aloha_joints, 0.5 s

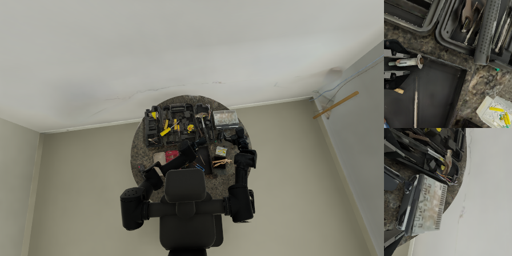R joints 11 -10 -14 -116 8 47 36, 459 -324 157, 78 23 -59, 29 -96 0, 107. L joints -24 1 -60 -81 -21 77 -42, 359 -51 18, 8 -21 -97, -92 -38 0, 22. Camera 71 -38 1400, 33 0 -95, -5 -100 -1
[-0.423, 0.010, -1.039, -1.413, -0.361, 1.337, -0.740, 0.21, 0.193, -0.175, -0.249, -2.026, 0.141, 0.819, 0.635, 1.00]

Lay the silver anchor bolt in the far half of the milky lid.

[-0.426, 0.015, -1.042, -1.418, -0.343, 1.337, -0.722, 0.00, 0.193, -0.175, -0.249, -2.026, 0.141, 0.819, 0.635, 1.00]
